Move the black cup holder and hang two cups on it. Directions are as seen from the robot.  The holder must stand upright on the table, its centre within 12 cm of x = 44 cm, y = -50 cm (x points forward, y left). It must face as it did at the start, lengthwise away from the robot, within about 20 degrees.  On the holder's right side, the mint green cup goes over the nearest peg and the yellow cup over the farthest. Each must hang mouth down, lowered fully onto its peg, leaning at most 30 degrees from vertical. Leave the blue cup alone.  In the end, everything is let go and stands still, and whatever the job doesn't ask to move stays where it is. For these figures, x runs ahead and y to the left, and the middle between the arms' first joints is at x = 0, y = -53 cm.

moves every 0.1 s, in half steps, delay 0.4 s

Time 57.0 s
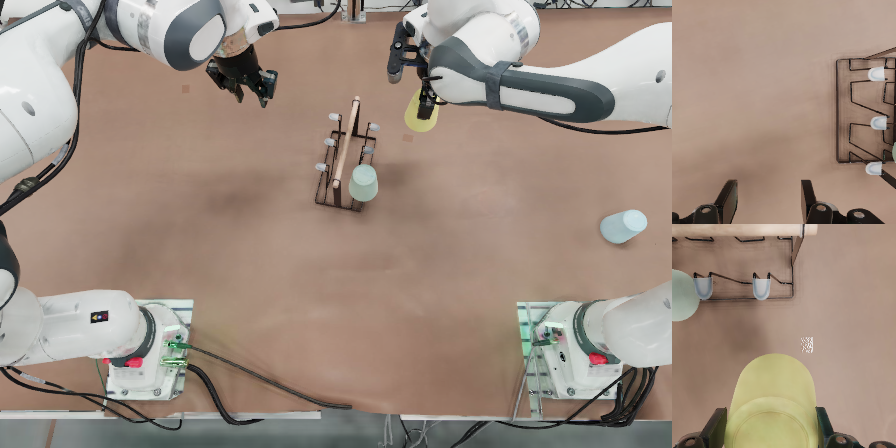C573 R545701377501600502522498597062e622605288 L452687373500600499597500477046e389599272

R439514516
R442514514
R444514513
R446516511
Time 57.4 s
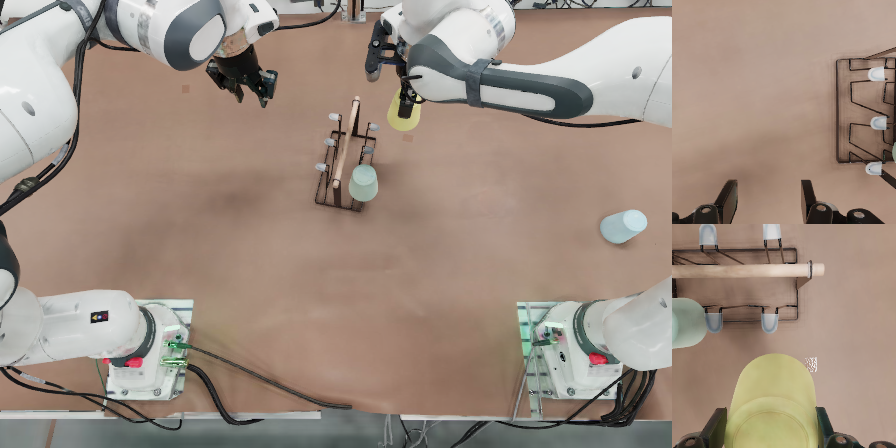C573 R535700378501600501522498598062e618608293 L452687373500600499597500477046e389599272

R448516509
R450518510
R450518510
R456518510
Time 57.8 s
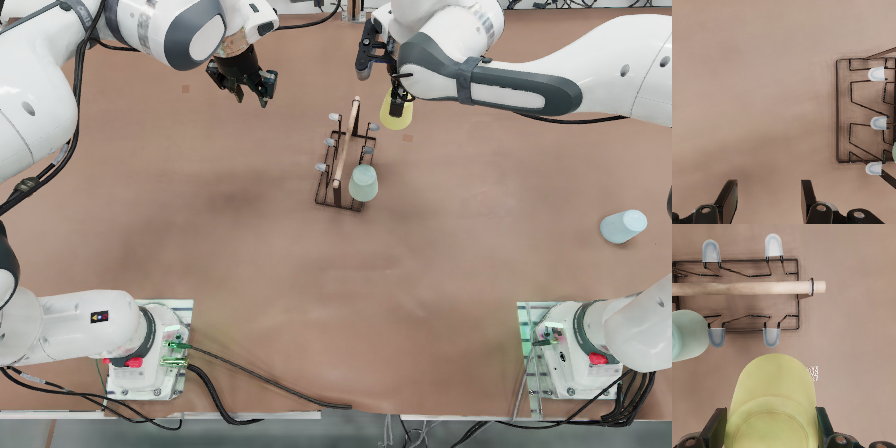C573 R531700378501600501522498597062e616610295 L452687373500600499597500477046e389599272

R462518511
R466518510
R470518510
R471516508
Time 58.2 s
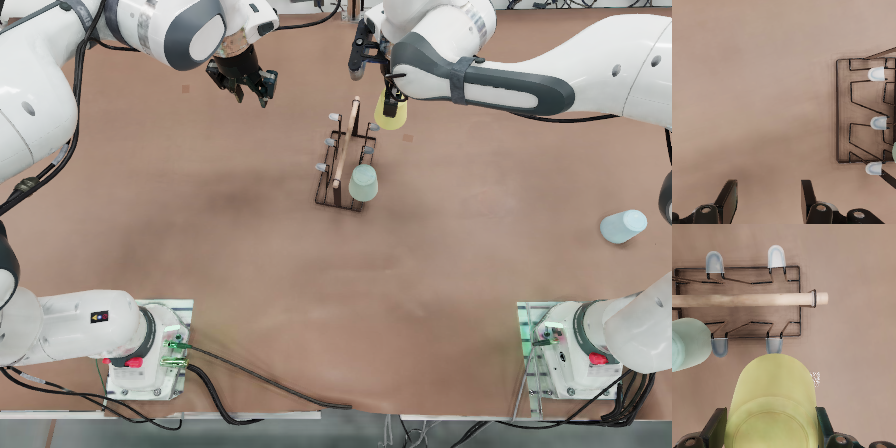C573 R528700378501600501522499597062e615611296 L452687373500600499597500477046e389599272

R473516508
R481512510
R491506509
R499498506
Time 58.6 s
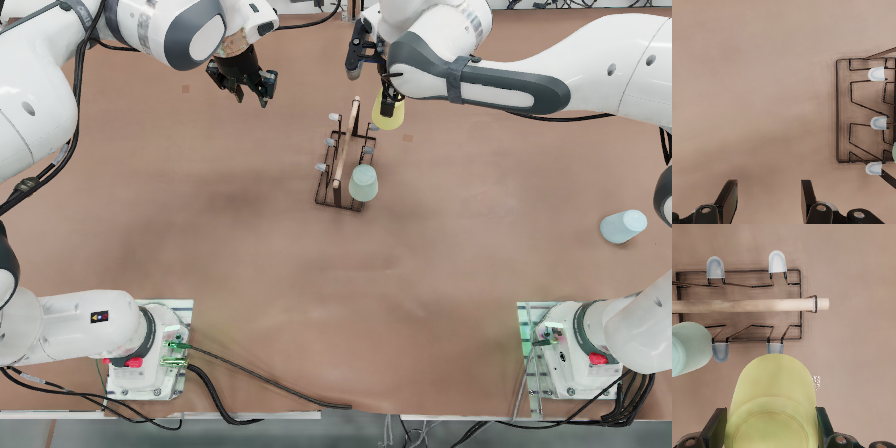C573 R526700378501600501522499597062e614612298 L452687373500600499597500477046e389599272

R504494503
R504492499
R505494495
R505496495
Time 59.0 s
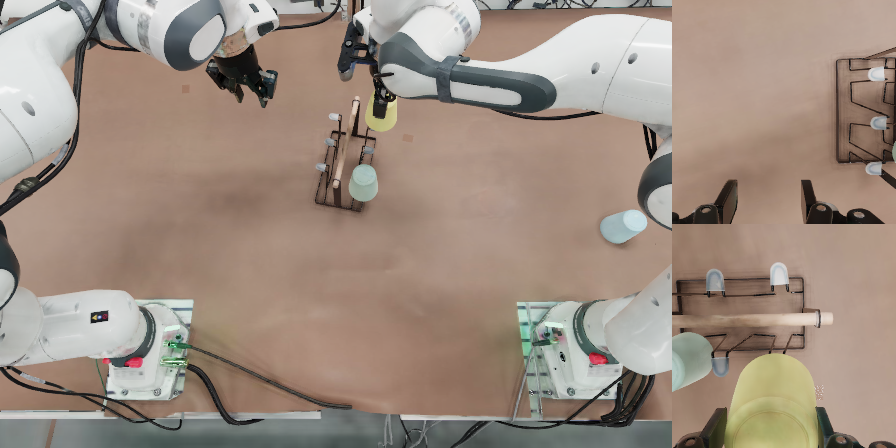C573 R523703379500600499522501597062e612615300 L452687373500600499597500477046e389599272

R507496495
R507496495
R507498495
R507498495
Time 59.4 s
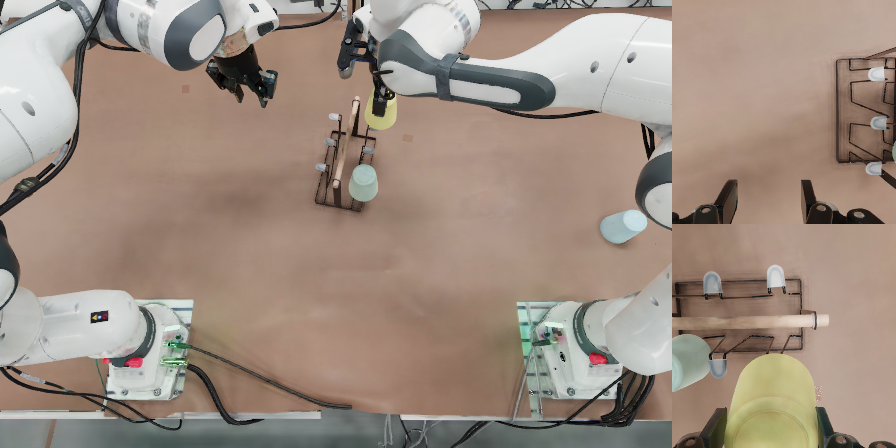C573 R523702380500600500522500597062e611615300 L452687373500600499597500477046e389599272

R507500495
R505502495
R504504497
R503504496
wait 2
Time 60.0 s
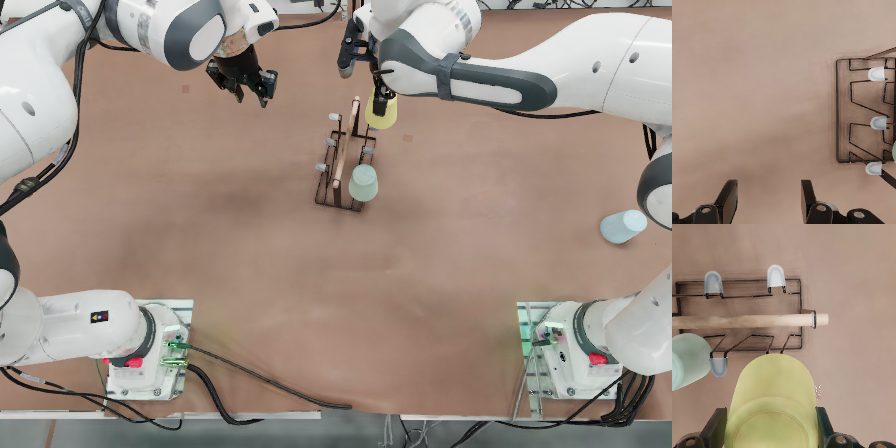C573 R523701380500600500522500597062e612614300 L452687373500600499597500477046e389599272

hold
R497500504
R496500503
R485520504
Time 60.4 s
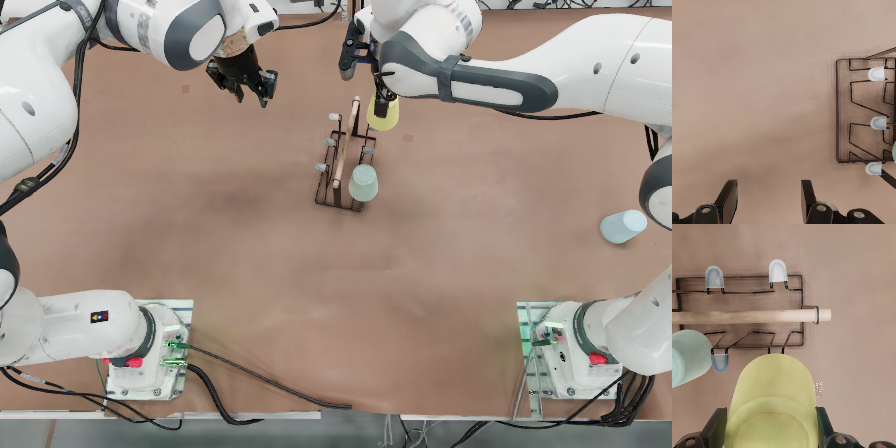C573 R524702379501600500522500597062e612614300 L452687373500600499597500477046e389599272

R473540504
R471562504
R473580504
R479590507
R485592510
R487588510
R489582509
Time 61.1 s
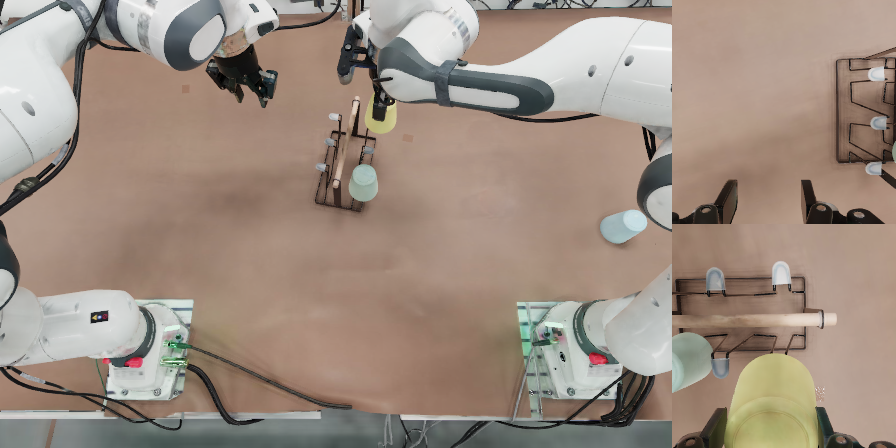C573 R522705378500600500522500598062e611615300 L452687373500600499597500477046e389599272

R489560509
R489554507
R487546506
R487544506
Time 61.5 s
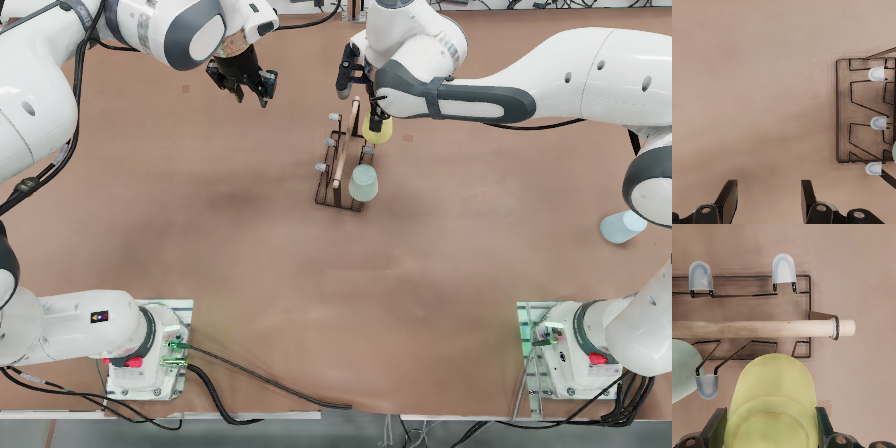C573 R522718379500600499521501598062e610618303 L452687373500600499597500477046e389599272

R487542506
R489540509
R489536509
R489528509
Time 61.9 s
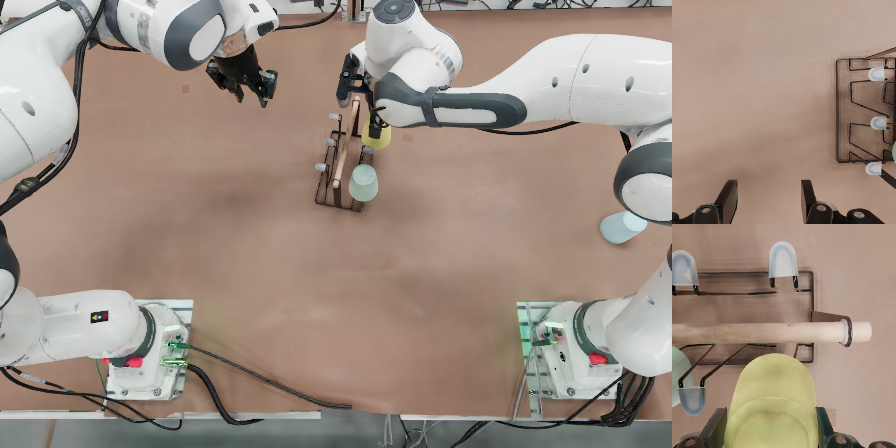C573 R522725379500600499521501598062e609620305 L452687373500600499597500477046e389599272

R489526507
R487526506
R487526506
R489528507
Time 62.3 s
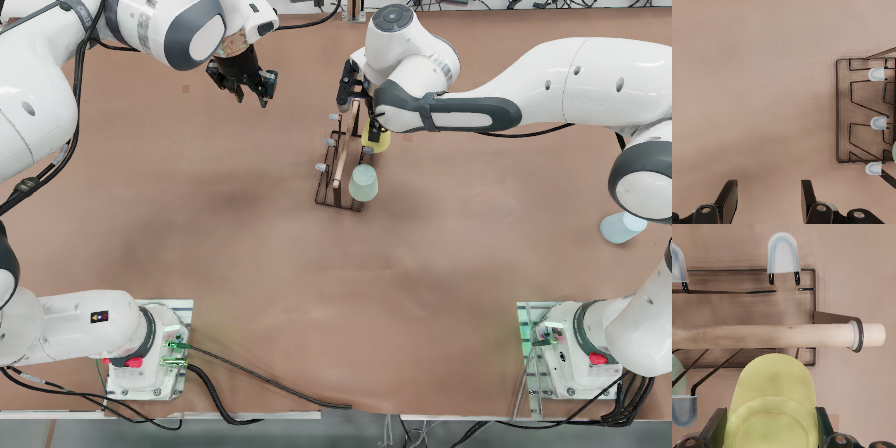C573 R522729379500600499521501598062e608621306 L452687373500600499597500477046e389599272

R489526507
R489522507
R489518505
R489516505
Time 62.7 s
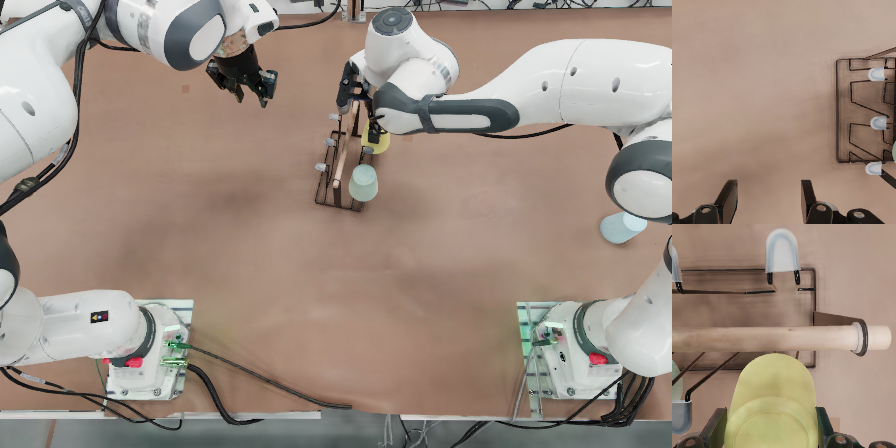C573 R521731379500600499521501598062e608621306 L452687373500600499597500477046e389599272

R489514505
R489514505
R491514505
R491510505
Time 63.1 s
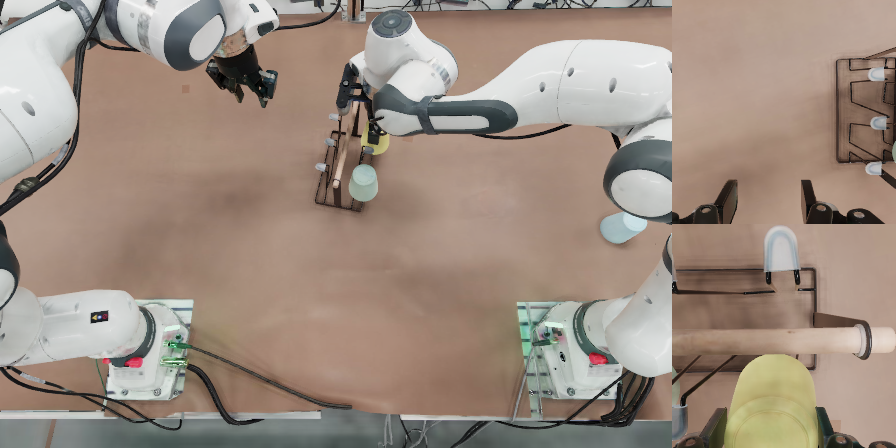C573 R521732379500600499521501598062e607622307 L452687373500600499597500477046e389599272

R493504507
R495498507
R495496505
R497498506
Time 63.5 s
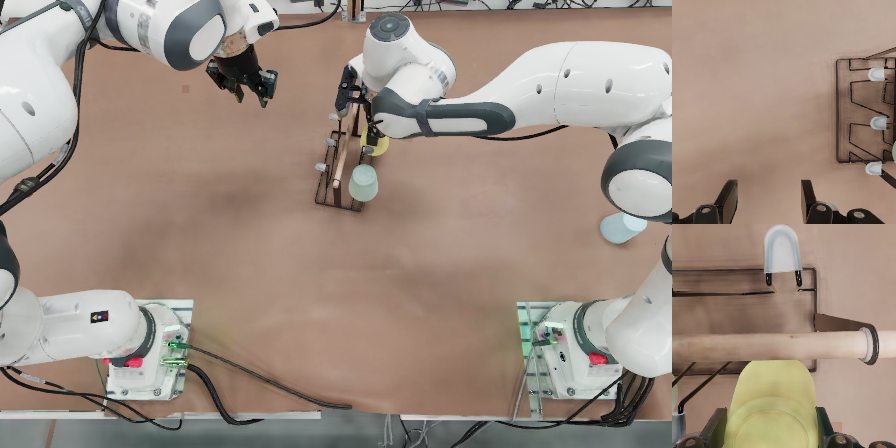C573 R521733379501600500522500598062e607622307 L452687373500600499597500477046e389599272

R498498502
hold
hold
R502498498
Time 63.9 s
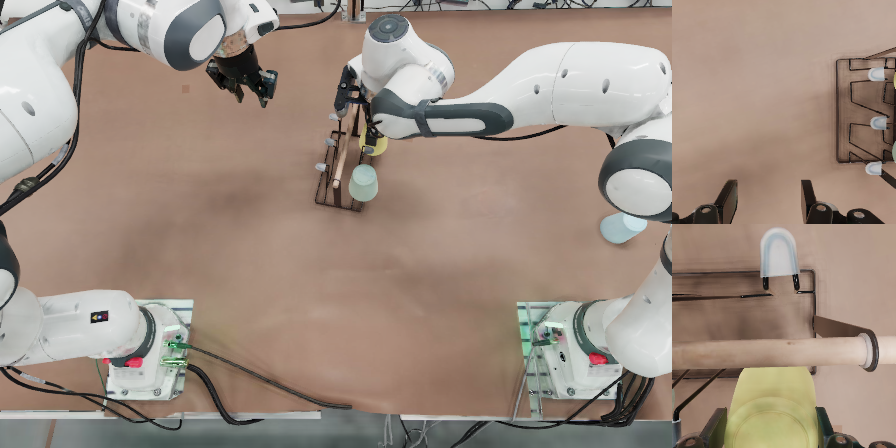C573 R520734379500600500522500597062e607623307 L452687373500600499597500477046e389599272

R504498499
R504498499
R504498499
R504498499
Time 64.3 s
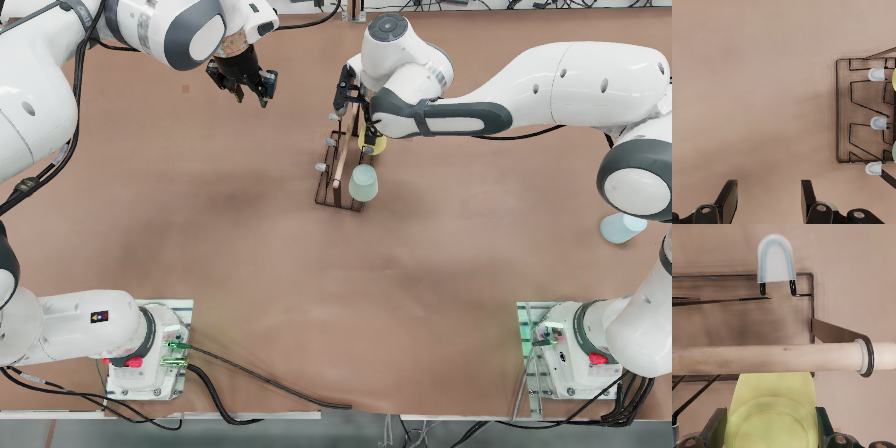C573 R520734380500600500522500597062e606623308 L452687373500600499597500477046e389599272

R502498498
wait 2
R502498498500500500514
R500498498500500500511
R502498498500500500511
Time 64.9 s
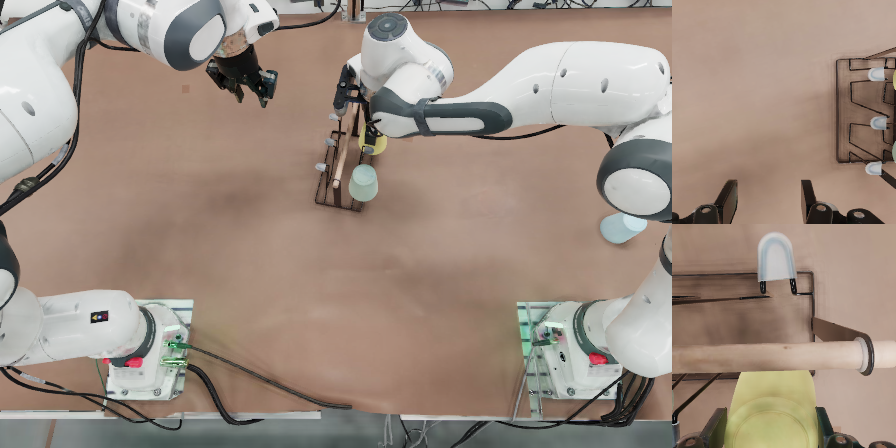C573 R520734380500600500522500597062e606623308 L452687373500600499597500477046e389599272

R500498498500500500507
R502500498
R502500498
R502500498
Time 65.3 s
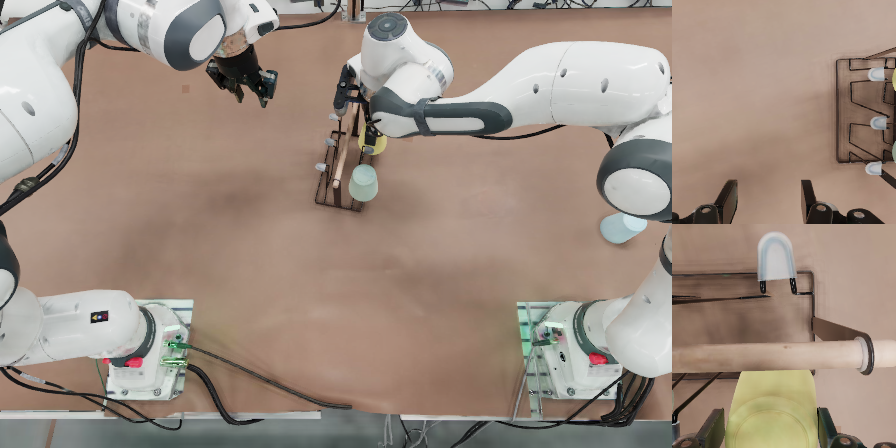C573 R520734380500600500522500597069e606623308 L452687373500600499597500477046e389599272

R502500498
R502500498
R502500498
R502500498
R502476498
R502454498
R513424496
R521402493
R540392485
R559392478
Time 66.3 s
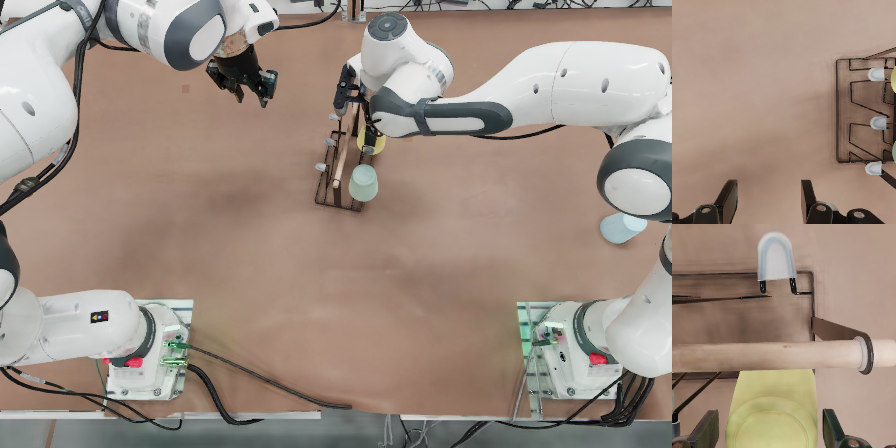C573 R520733380501600500522500597073e607623307 L452687373500600499597500477046e389599272

R566408474495498505500
R566428473495496505500
R548460472495496505500
R528484473496496503500
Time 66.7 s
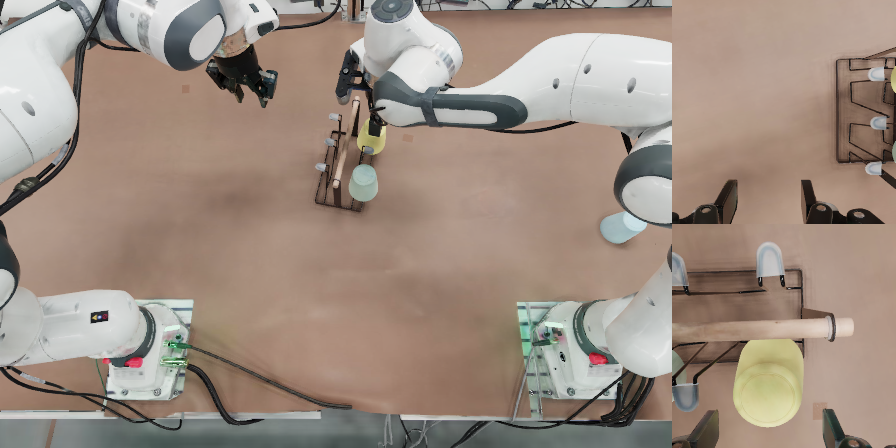C573 R523720380502600502523498597073e609618303 L452687373500600499597500477046e389599272

R511502477496498503500
R503508480493498505500
R500508484493498505500
R500506488495498505500
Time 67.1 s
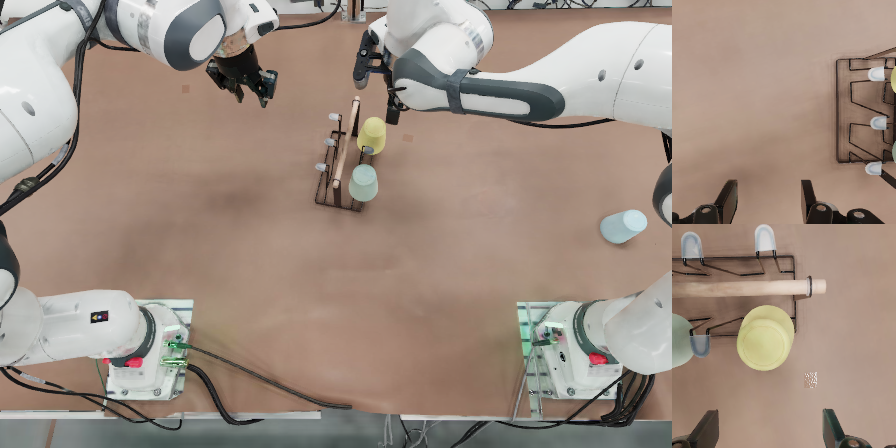C573 R531708380502600502523497597073e615611297 L452687373500600499597500477046e389599272

R499502492
R499500496
hold
hold
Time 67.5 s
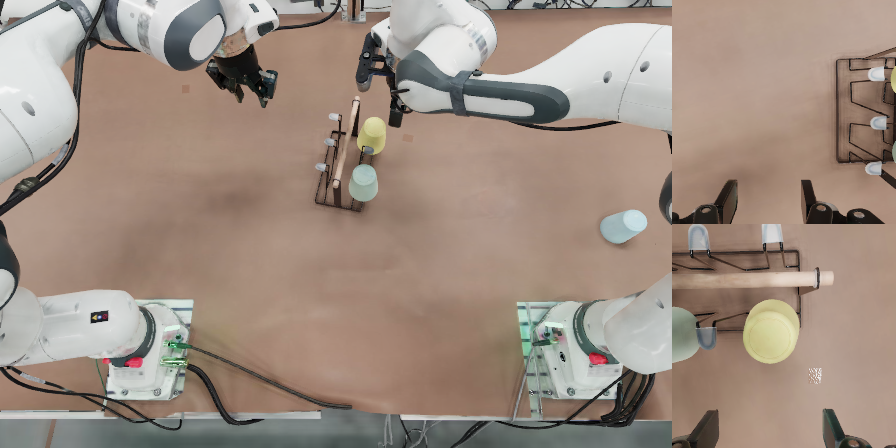C573 R532708378502600501523499597073e616610296 L452687373500600499597500477046e389599272

hold
hold
hold
hold
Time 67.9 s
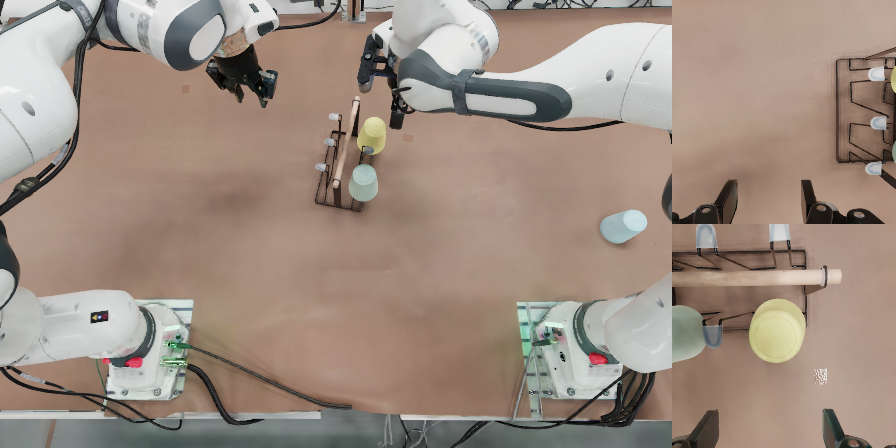C573 R532709377501600499522500598073e616610296 L452687373500600499597500477046e389599272

hold
hold
hold
hold
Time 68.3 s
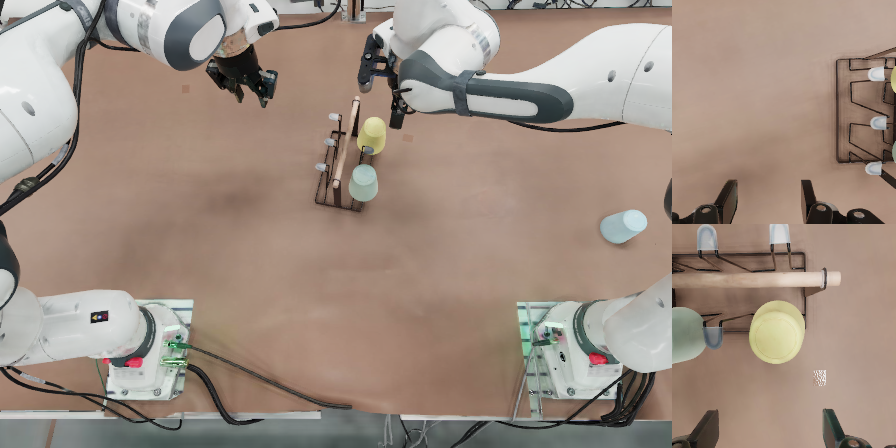C573 R532708377500600500522500598073e616610296 L452687373500600499597500477046e389599272

hold
hold
hold
hold
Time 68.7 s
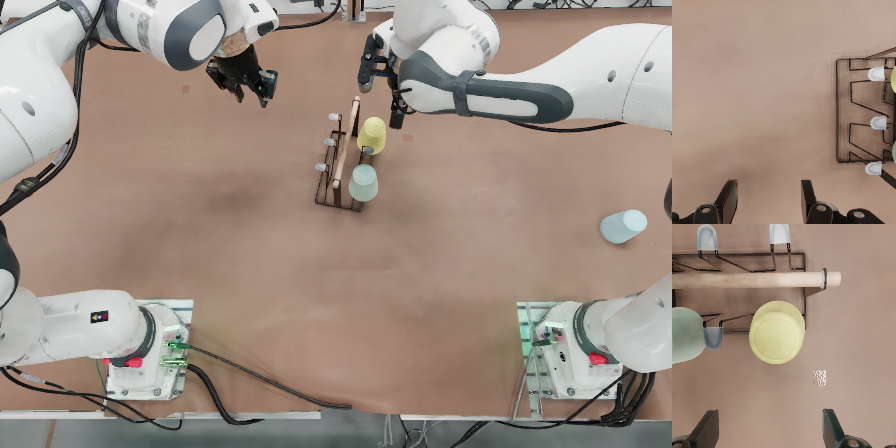C573 R532708377500600500522500598073e616610295 L452687373500600499597500477046e389599272

hold
hold
hold
hold
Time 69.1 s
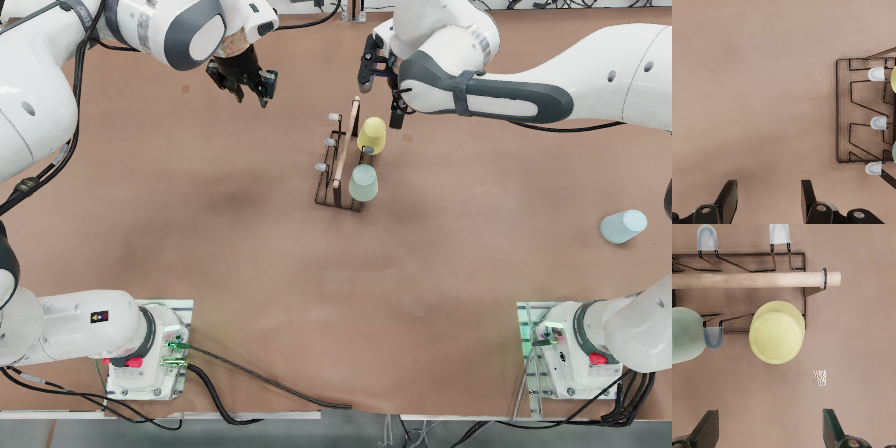C573 R532708377500600500522500598073e616610295 L452687373500600499597500477046e389599272

done
